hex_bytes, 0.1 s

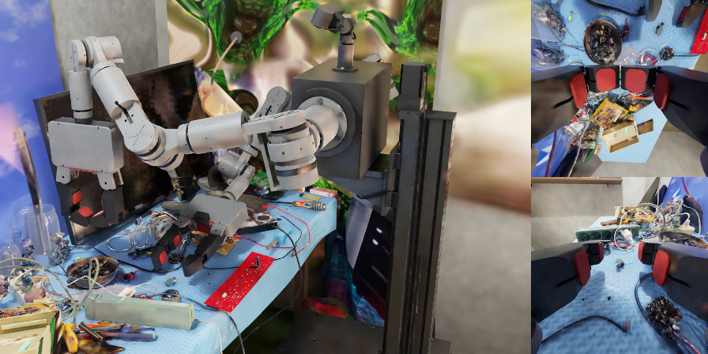R -256 812 1531, -45 27 -85, -88 0 47, 87. L -435 675 1450, 0 100 0, 93 0 -38, 0. Camera 866, 0 34 94, 100 0 0

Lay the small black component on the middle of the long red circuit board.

7EE7FF82A80080080039E800800800800800800FFF
